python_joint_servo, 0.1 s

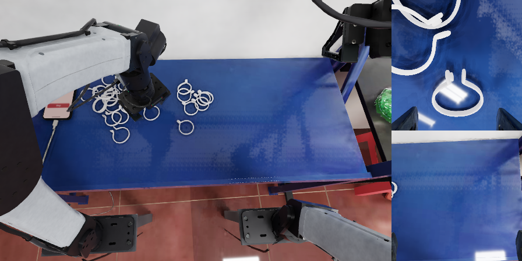R joints -13 77 97 -84 -6 -10, 271 -277 304, 45 0 -89, -2 -100 -1, 98. L joints -23 108 72 -53 0 -63, 311 98 33, 1 -1 -100, 64 -77 1, 67. Camera 51 -1 556, 34 -5 -94, -4 -100 3
right.servo_j([-0.230, 1.337, 1.697, -1.472, -0.101, -0.183])
right.gripper.move(0.098)
left.servo_j([-0.395, 1.892, 1.258, -0.933, 0.006, -1.096])
left.gripper.move(0.067)

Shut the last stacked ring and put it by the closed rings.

left.servo_j([-0.391, 1.926, 1.242, -0.890, 0.006, -1.091])
